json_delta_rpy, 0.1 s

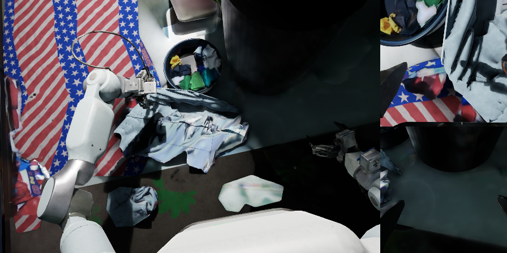R 287 -339 211, 77 19 -61, 25 -97 1, 101. L 583 213 154, 21 -32 -92, -95 17 -28, 101. Camera 160 5 1157, 24 9 -97, -18 -97 -14

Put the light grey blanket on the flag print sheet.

{"left": {"position": {"x": 0.7, "y": -0.4, "z": -0.8}, "rotation": {"roll": 0.1, "pitch": 0.1, "yaw": 0.0}, "grip": 1.00}}
